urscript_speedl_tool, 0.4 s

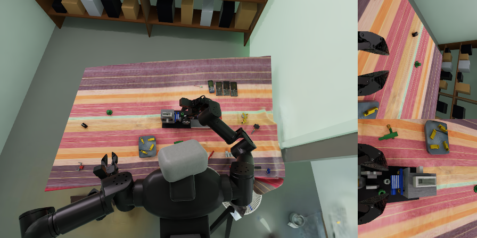R 4 1135 382, -52 86 1, 2 0 100, 51. L -442 1073 105, -31 53 79, 93 0 37, 32. Camera 1286, -1 96 30, 100 2 0

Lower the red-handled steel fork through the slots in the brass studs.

speedl(in_tool([0.000, 0.000, 0.000, 0.00, 0.00, 0.00]), a=5) # right
rq_move(113) # right
speedl(in_tool([-0.003, -0.061, -0.004, 0.19, 0.01, -0.10]), a=5) # left
rq_move(164) # left
